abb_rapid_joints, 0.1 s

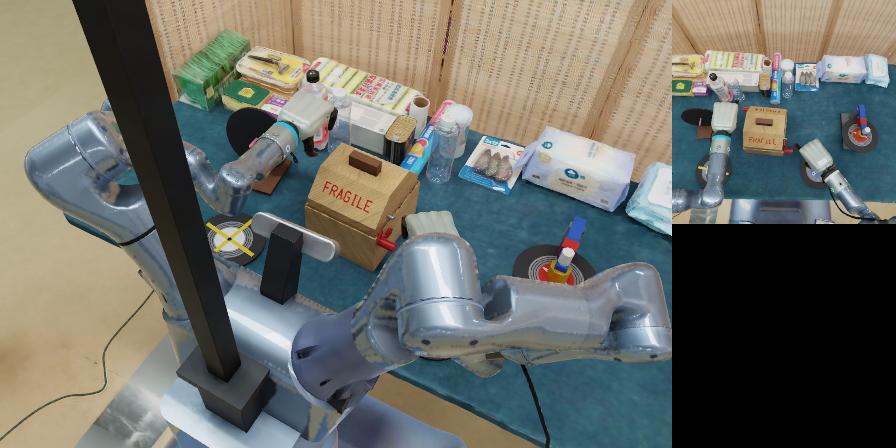R joints 35 -87 4 -110 -72 64 -49, 330 -91 124, 0 50 -87, 76 56 32, 60, tips -22 87 128, -36 135 142, -40 79 98, -55 78 85, -68 79 71. L joints -41 -99 -31 -108 35 84 82, 473 171 182, 37 -11 -92, 92 -6 38, 58, tips -4 89 129, 12 133 149, 17 79 86, 33 80 75, 51 81 70. Camera -310 -278 963, 58 31 -76, 47 -88 0
T_ROB_R: MoveAbsJ [34.5,-86.9,4.1,-109.7,-72.2,63.8,-49.3], vmax, fine, tool0;
T_ROB_R: g_MoveTo 60.4;
T_ROB_R: Set_thumb [-22.0,87.2,128.3];
T_ROB_R: Set_index [-36.0,134.6,142.4];
T_ROB_R: Set_middle [-39.7,78.5,98.5];
T_ROB_R: Set_ring [-54.6,77.7,84.6];
T_ROB_R: Set_little [-68.2,79.1,70.6];
T_ROB_L: MoveAbsJ [-41.5,-98.7,-31.4,-108.4,35.4,84.5,82.0], vmax, fine, tool0;
T_ROB_L: g_MoveTo 57.6;
T_ROB_L: Set_thumb [-3.8,88.6,129.5];
T_ROB_L: Set_index [12.1,133.1,148.9];
T_ROB_L: Set_middle [16.7,79.3,86.4];
T_ROB_L: Set_ring [32.8,80.2,75.1];
T_ROB_L: Set_little [51.2,80.8,70.4];

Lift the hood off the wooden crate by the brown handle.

T_ROB_R: MoveAbsJ [34.5,-86.9,4.1,-109.7,-72.2,63.7,-49.3], vmax, fine, tool0;
T_ROB_R: g_MoveTo 57.9;
T_ROB_R: Set_thumb [-22.1,87.1,128.3];
T_ROB_R: Set_index [-36.0,134.7,142.4];
T_ROB_L: MoveAbsJ [-51.5,-97.1,-45.6,-118.7,13.5,94.4,95.5], vmax, fine, tool0;
T_ROB_L: g_MoveTo 52.3;
T_ROB_L: Set_index [12.1,131.8,148.8];
